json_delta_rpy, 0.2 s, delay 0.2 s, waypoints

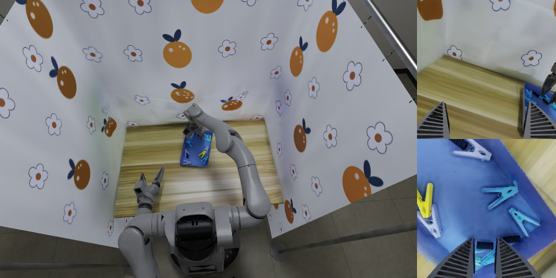R 617 -31 38, 10 -10 -99, 79 61 2, 32. L 345 253 153, 92 -3 -40, 11 -95 31, 119. Camera -146 -44 1385, 48 -3 -88, -8 -100 -1

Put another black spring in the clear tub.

{"right": {"position": {"x": -0.5, "y": -1.2, "z": -7.4}, "rotation": {"roll": 0.5, "pitch": 0.8, "yaw": 0.0}, "grip": 0.28}}
